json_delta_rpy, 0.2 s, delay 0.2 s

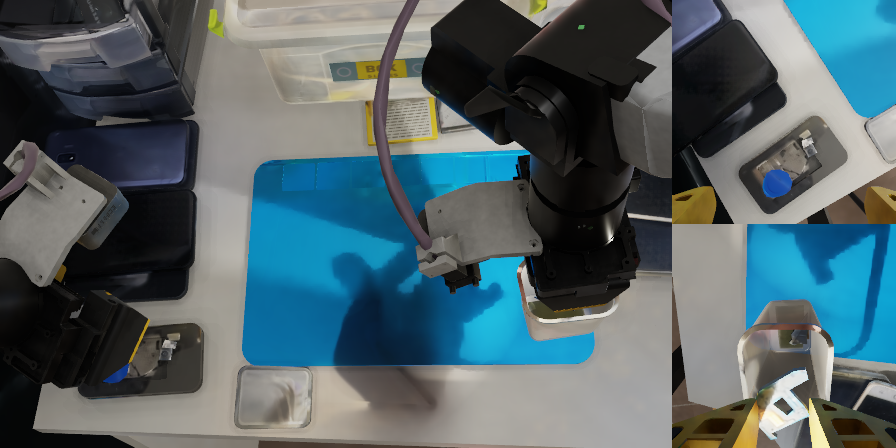R 233 -76 116, -3 -4 -100, 99 15 -4, 23. L 199 272 136, 37 -21 -90, -50 -87 0, 70. Camera -1 -2 702, 41 15 -90, 6 -99 -13

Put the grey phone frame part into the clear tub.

{"right": {"position": {"x": 0.1, "y": -0.6, "z": -5.7}, "rotation": {"roll": -0.2, "pitch": 0.0, "yaw": -0.7}, "grip": 0.20}}
